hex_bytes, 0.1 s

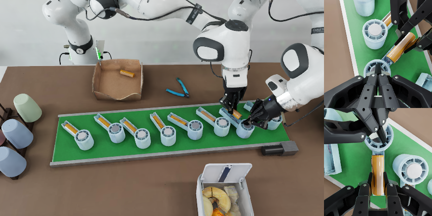R 294 784 575, 17 96 -21, -77 -1 -64, 21. L 340 783 515, -44 90 7, 14 0 99, 0. Camera 880, 2 80 59, 100 -2 0

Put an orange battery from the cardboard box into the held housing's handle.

7EE7FD828800800800FFF800800800800800800FF8
